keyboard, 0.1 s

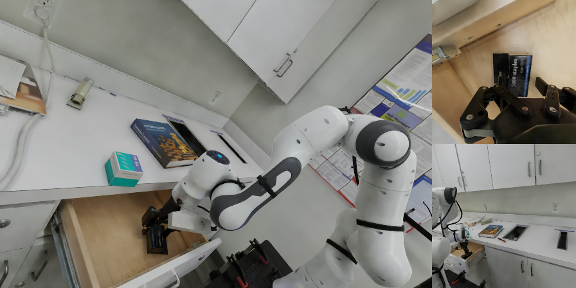R 150 534 525, -1 100 0, -92 -1 -39, 72. Camera 401, 22 29 93, 80 -60 0

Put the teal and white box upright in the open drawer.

> x1
